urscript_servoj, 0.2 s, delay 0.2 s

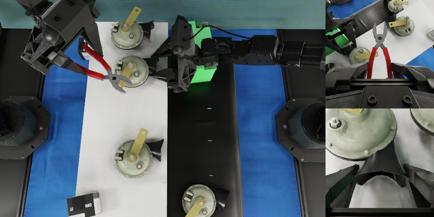R joints -20 1 27 80 14 -87, 132 23 205, 7 86 -50, 100 -9 0, 48. L joints 30 -17 3 -28 90 60, 67 145 350, -30 -41 -86, -83 56 2, 47. Camera -166 -4 811, 28 0 -96, 1 -100 0
servoj([-0.3510, 0.0229, 0.4739, 1.3935, 0.2410, -1.5222]) # right
rq_move(74) # right
servoj([0.5212, -0.2958, 0.0598, -0.4888, 1.5628, 1.0448]) # left
rq_move(79) # left

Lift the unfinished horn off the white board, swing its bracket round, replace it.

servoj([-0.3180, -0.0149, 0.4167, 0.9787, 0.2596, -1.0819]) # right
rq_move(239) # right
rq_move(88) # left
